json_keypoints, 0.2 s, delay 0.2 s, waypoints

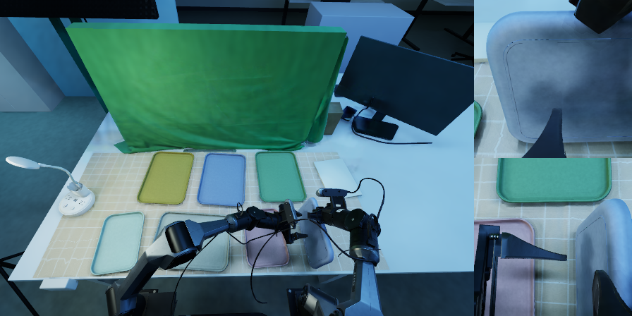R 262 -348 182, 52 8 -85, 3 -100 -8, 24. L 241 -296 114, 5 -91 -41, -100 -6 1, 76. Camera -43 -36 870, 63 -2 -78, 0 -100 2
{"right": {"points": [200.2, -358.4, 284.4, 261.5, -326.7, 183.8, 262.9, -370.3, 180.4]}, "left": {"points": [235.4, -186.9, 162.3, 193.4, -299.1, 114.0, 289.0, -293.7, 113.1]}}

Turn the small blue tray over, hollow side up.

{"right": {"points": [202.3, -367.2, 276.7, 263.5, -340.3, 174.7, 263.9, -383.2, 172.7]}, "left": {"points": [232.3, -185.7, 158.3, 187.2, -296.4, 109.1, 283.2, -292.4, 106.1]}}
